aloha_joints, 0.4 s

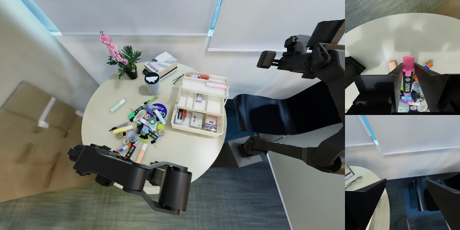R joints -22 70 74 -44 -1 1, 328 -359 285, 72 -27 -64, -37 -93 -3, 86. L joints 62 73 45 -62 0 -78, 88 396 67, 0 0 -100, 63 78 0, 21. Camera 12 182 652, 41 -10 -91, -23 -97 1
[1.083, 1.282, 0.782, -1.077, 0.001, -1.370, 0.24, -0.380, 1.216, 1.285, -0.764, -0.015, 0.019, 1.00]

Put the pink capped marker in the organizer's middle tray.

[1.080, 1.270, 0.805, -1.111, 0.000, -1.369, 0.14, -0.380, 1.224, 1.298, -0.778, -0.007, 0.024, 1.00]
